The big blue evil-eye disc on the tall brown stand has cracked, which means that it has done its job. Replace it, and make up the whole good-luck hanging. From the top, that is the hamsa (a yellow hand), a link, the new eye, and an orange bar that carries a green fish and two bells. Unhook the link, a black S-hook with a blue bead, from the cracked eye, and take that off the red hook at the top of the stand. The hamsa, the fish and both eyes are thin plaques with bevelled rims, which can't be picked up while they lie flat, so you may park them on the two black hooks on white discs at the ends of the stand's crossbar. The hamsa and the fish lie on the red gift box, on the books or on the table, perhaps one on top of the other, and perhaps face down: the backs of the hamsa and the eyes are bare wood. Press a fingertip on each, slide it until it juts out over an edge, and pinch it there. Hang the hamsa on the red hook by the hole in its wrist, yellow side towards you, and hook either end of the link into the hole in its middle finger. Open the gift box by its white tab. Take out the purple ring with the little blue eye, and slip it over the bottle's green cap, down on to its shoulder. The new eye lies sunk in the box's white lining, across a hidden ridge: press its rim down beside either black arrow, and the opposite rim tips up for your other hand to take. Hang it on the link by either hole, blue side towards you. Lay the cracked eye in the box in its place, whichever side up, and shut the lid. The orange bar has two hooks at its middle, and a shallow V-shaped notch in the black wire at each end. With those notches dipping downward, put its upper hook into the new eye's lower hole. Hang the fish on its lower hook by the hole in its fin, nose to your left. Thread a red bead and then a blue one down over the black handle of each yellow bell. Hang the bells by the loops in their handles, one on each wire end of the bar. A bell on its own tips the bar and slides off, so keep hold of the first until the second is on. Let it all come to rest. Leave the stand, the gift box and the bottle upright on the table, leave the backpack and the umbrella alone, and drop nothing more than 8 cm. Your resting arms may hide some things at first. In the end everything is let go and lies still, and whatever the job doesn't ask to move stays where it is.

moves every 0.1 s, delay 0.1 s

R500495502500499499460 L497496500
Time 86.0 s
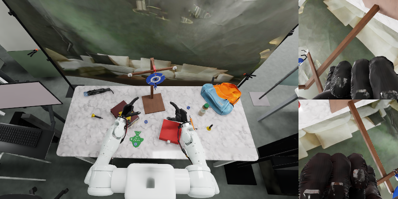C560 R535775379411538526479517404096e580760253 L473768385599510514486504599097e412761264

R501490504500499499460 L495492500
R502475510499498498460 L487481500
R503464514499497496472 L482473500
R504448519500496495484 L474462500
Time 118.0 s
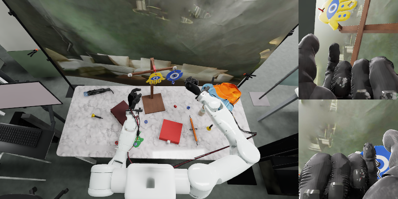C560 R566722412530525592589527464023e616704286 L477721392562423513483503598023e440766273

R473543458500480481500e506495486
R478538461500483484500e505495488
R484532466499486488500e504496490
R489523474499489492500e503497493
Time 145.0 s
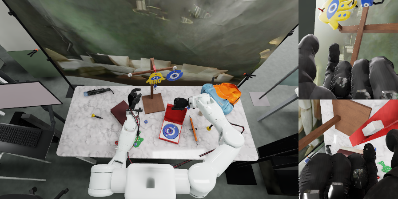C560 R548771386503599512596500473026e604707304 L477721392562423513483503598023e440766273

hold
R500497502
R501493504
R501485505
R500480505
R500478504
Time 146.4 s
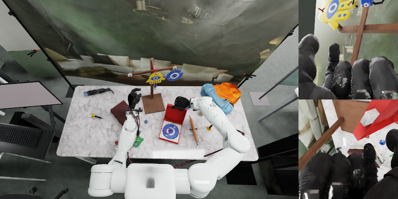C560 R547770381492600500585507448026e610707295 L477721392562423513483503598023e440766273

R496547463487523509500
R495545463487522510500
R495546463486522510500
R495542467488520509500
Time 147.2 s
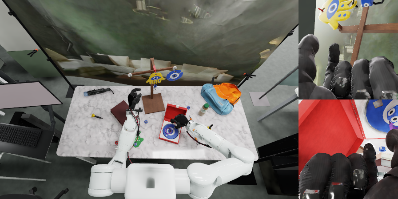C560 R543798360463592484543502410026e615715281 L477721392562423513483503598023e440766273

R499511490497504501500
R499504496
R500502497
hold
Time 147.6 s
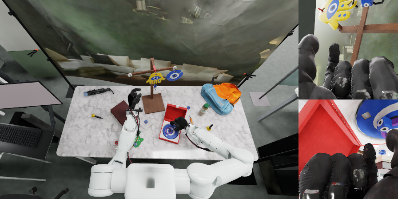C560 R543801358462591484540500408026e615716280 L477721392562423513483503598023e440766273

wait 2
R497508497
R495514496
R494515496499501500500
R495512497
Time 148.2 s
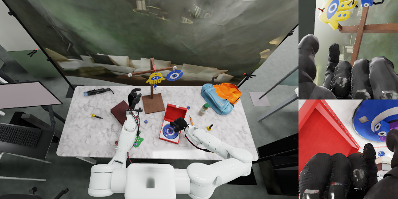C560 R542804357462591484539500408026e614717281 L477721392562423513483503598023e440766273

R495510498
R495509498
R497506498
R497506498
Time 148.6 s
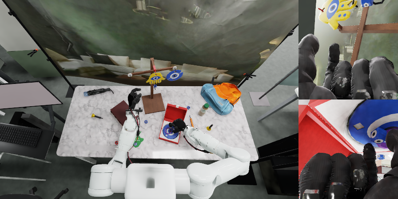C560 R541807356461591484538500408026e613719282 L477721392562423513483503598023e440766273

R497507499
R496508498
R497506499
R498504499
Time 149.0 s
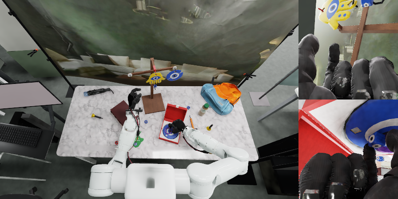C560 R540809356461591484538500408026e613720282 L477721392562423513483503598023e440766273

R499502500
hold
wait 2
R499500500500500500495
R499500500500500500495
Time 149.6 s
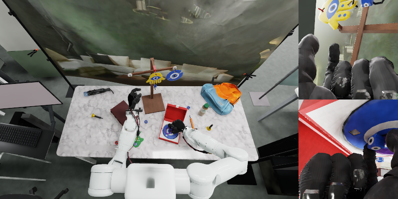C560 R540810356461591484538500408026e612721283 L477721392562423513483503598023e440766273

R499500500500500500489
R499500500500500500489
R500500499500500500491
R500500499500500500494
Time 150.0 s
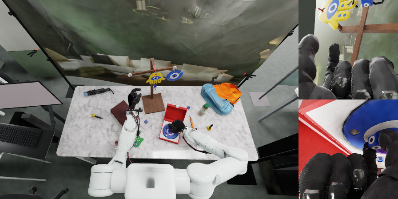C560 R539810356461591484538500408014e612721283 L477721392562423513483503598023e440766273

R500500499500500500494
R500500500500500500495
R501500500500500500495
R501500500500500500505
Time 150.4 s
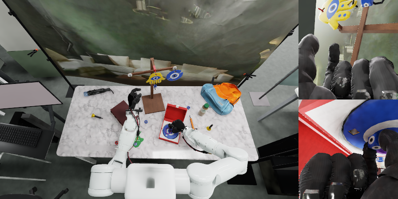C560 R539810356461591484538500408014e612721283 L477721392562423513483503598024e440766273

hold
hold
hold
R500494500
R500488500
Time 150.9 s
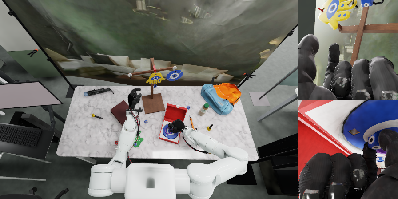C560 R539810355461591483538499408014e613720282 L477721392562423513483503598024e440766273

R503481501
R506476502
R519475502501504501500
R530475502501506501500
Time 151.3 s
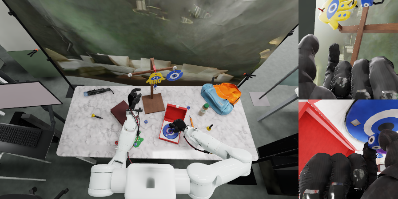C560 R542802355460590484537500407014e616715278 L477721392562423513483503598024e440766273

R545473505500509500500
R553468508501510500500
R557465515501511499500
R556464520501511499500
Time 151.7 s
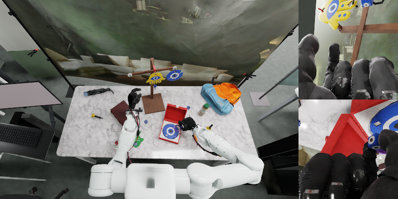C560 R563792357459591489523499403014e620706270 L477721392562423513483503598024e440766273

R554463526501511500500
R555464528501512500500
R556464529502512499500
R555463528502511499500
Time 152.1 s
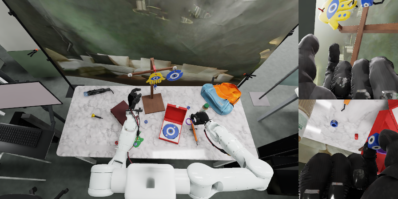C560 R584778366458590496508499400014e622700264 L477721392562423513483503598024e440766273

R556463529501512499500
R555463529501512500500
R551467528502511500500
R547472527502511499500
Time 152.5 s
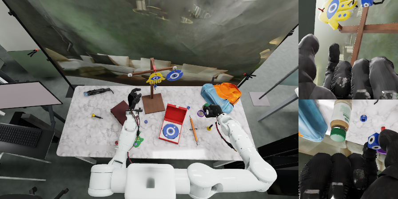C560 R605766376458591503492499400014e622698264 L477721392562423513483503598024e440766273

R535484526501509500500
R525493526501508500500
R515506524500507500500
R509513524500507500500
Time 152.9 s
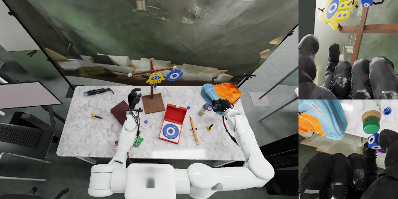C560 R617763386459591508480500402014e621701269 L477721392562423513483503598024e440766273

R503519523500506500500
R501524521500505500500
R500520514500504500500
R501513509
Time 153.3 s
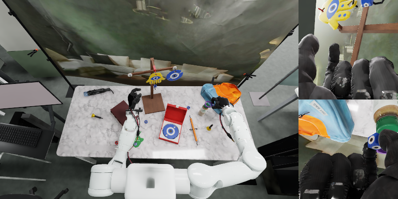C560 R617771394460591511473500404014e619705276 L477721392562423513483503598024e440766273

R501505504
R500501501
R499500500
hold
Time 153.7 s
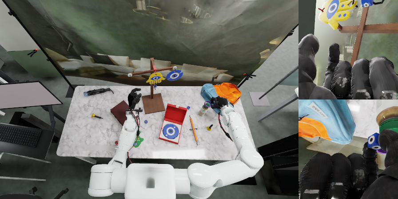C560 R618772395460591512472500404014e618706278 L477721392562423513483503598024e440766273

R499504500502500500500
R499508499503500499500
R499513498
R498512499
R499511500
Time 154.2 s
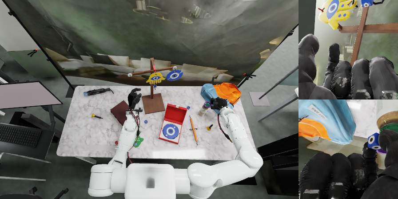C560 R618776395461591514472503404014e618707278 L477721392562423513483503598024e440766273

R500509500
R500507500
R499506500
R499507500
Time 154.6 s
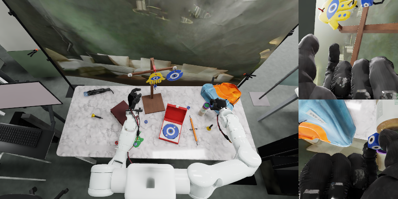C560 R618778395461591515472503404014e617709279 L477721392562423513483503598024e440766273

R499508500
R499507500
R499504500
R499502500
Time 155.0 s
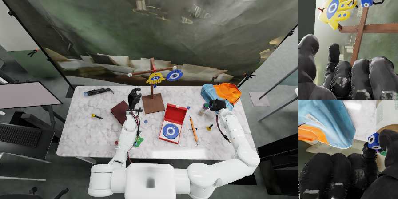C560 R618781395461591514472503404014e617710280 L477721392562423513483503598024e440766273

hold
hold
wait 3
R500500500500500500516 L502503498501502502535
R500500500500500500516 L503507496502503505535
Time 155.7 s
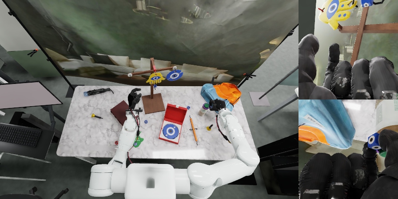C560 R618781395461591514472503404015e617710280 L477721392563423512483502599040e439766273

R500500500500500500509 L507517493503505511518
L511524490504508516500
R501495500 L514534487506510521500
R503489499 L516538485507512525500
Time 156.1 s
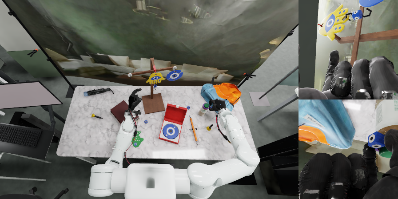C560 R618781394461591514472503404024e617709280 L482729387578437499494492600057e432765274

R506479498 L516541484507513527500
R510470498 L516540483508513527500
R508473495 L517541484508513526500
R506479492 L517540484507513526500
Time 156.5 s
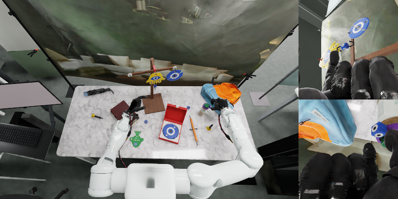C560 R620773393461591514472503404024e619706276 L489745380593471478518483597057e422762277

R503488483 L517540484507513526500
R502491477 L517539483508513526500
R501496472 L517538484508513526500
R500500471 L517537484508513526500
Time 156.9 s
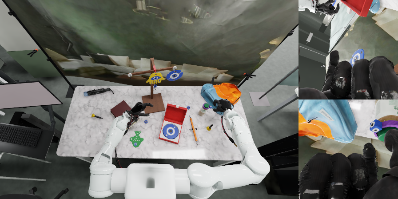C560 R621769386461591515472503404024e621702270 L495760374592505461539483590057e417759282

R500501478 L518537483508513526500
R500500486 L518538482508513526500e491488517
R500499494 L518537482508514526500e493488518
R501499497 L519537482508514527500
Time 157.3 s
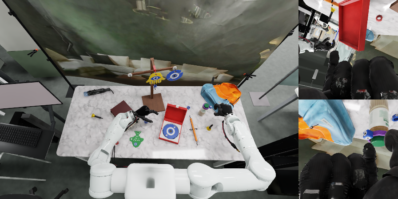C560 R620769379461591514473503404024e622699264 L502778365571547448562493578057e415755289

L520536482508514526500
L521535482508514525500
L519532483508512522500
L518528484507511520500e509493517
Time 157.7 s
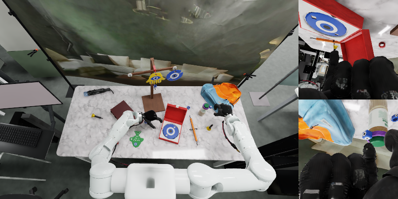C560 R620769378461591514473503404024e622698264 L508792359542572445574508567057e417752294

L515523487505509516500e508492516
L512519490504508514500
L508513493503506509500
L506508495502504506500
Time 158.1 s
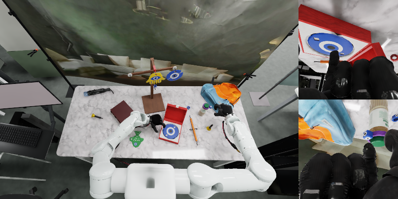C560 R621769378461591514472503404024e622698263 L514802354518583447578521559057e420750299

L502503498501501503500
hold
hold
hold
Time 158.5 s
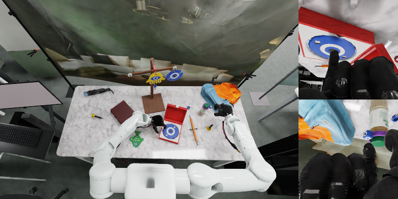C560 R621769378461591514472503404024e622698263 L514803354515584447578522558057e422750300

hold
L500509500
L499517501
L499514499
L500512499
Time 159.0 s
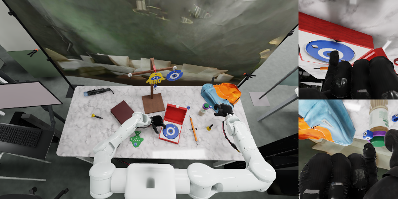C560 R621769378461591514472503404024e622698263 L513807354515584447578523558057e422751300

L501512499
L500510499
L501508499e499496505
L501508499e500496505
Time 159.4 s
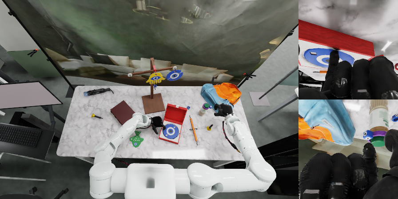C560 R621769378461591514472503404024e622698263 L514810354516584447578522558057e423751300

L499509500
L499509500
L500506500
L501505499
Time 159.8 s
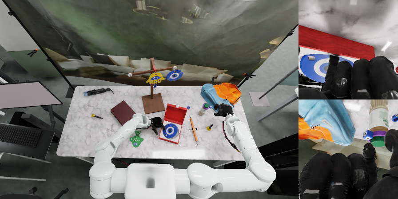C560 R621769378461591514472503404024e622698263 L513813354515584447578522558057e423750301

L501507499
L501506499
L501503499e499497504
Le499497504
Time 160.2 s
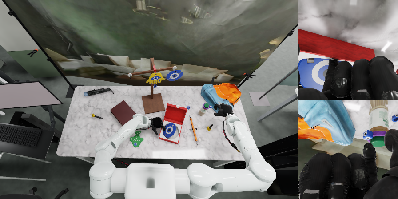C560 R621769378461591514472503404024e622698263 L514815354516584447578522559057e424750301

hold
hold
hold
R497502499499502501500
R493503497498504501500
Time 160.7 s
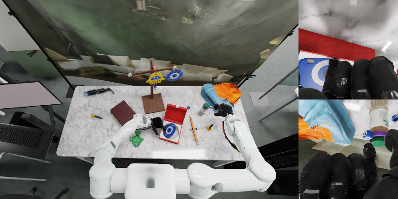C560 R621769378460591515471503404024e622698263 L514815354515584448578522558057e424750302

R483506492495507503500
R475509488493511505500
R463513484490515507500
R456515481488517509500
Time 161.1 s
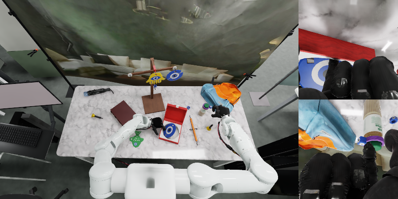C560 R613773374458590514454492411024e622697262 L514815354515584448578522558057e424750302

R451515480487517510500
R453515480487518509500
R451514481487518509500
R450513482488518510500
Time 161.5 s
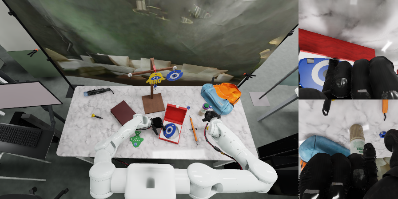C560 R596780366449586510434469432024e622699264 L514815354515584447578522558057e424750302

R457510486490515508500
R463508488492512507500
R476505493495508505500
R485503496497504502500
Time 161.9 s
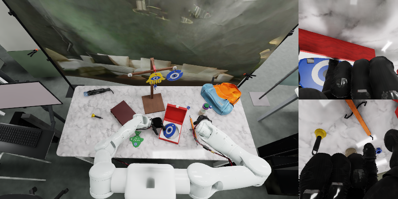C560 R583784360442581510426454450024e621701270 L514815354515584447578522558057e424750302

R490502498498504501500
R490501498498503501500
R488501498497504501500
R486502497496506502500
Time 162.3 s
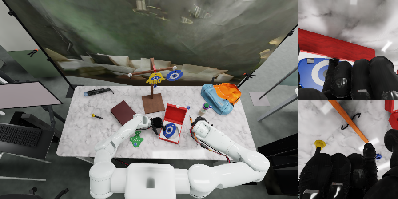C560 R579785358440580511425449458024e620699275 L514815354515584447578522558057e424750302

R483503496496506502500
R482504495495507503500
R479506493494508504500
R478506493495509504500
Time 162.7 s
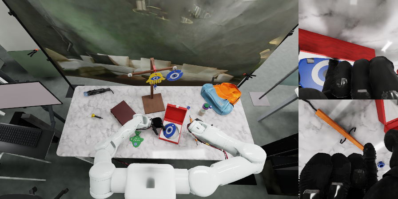C560 R573788356438578512423444470024e617696283 L514815354515584447578522558057e424750302

R476506492494510504500
R474507491494510505500e487495526
R472508492493511505500e484491529
R474508491492512504500
